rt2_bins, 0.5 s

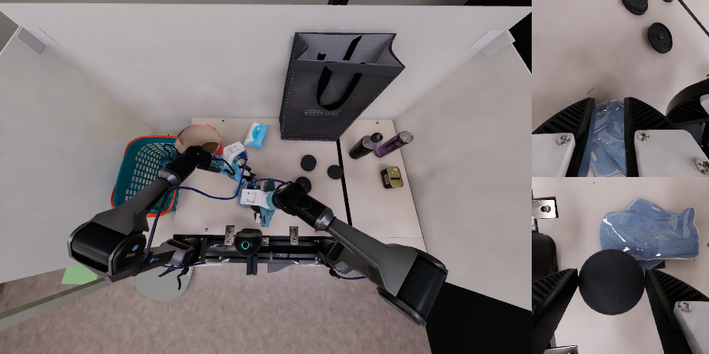R 177 3 91, 3 37 -93, 99 -12 -1, 73. L 301 42 98, 6 -63 -78, -76 -53 38, 29. Camera 110 -25 690, 28 0 -96, 1 -100 0

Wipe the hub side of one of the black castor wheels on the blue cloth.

0 128 128 128 128 128 128 106 127 128 124 101 113 103 178
